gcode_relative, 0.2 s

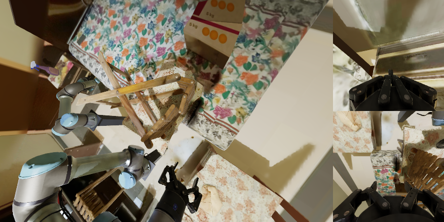R 372 -584 1004, 47 2 -88, 2 100 3, 87. L 232 1219 208, 19 69 -70, -96 27 0, 0. Camera 555 -513 1458, -6 28 -96, 54 -80 -27

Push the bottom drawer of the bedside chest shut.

T1 G91 G1 X0.0 Y0.0 Z0.0 A0.0 B0.0 C0.0 S87.4
T2 G91 G1 X0.1 Y3.4 Z-5.0 A-0.7 B0.0 C0.0 S0.0
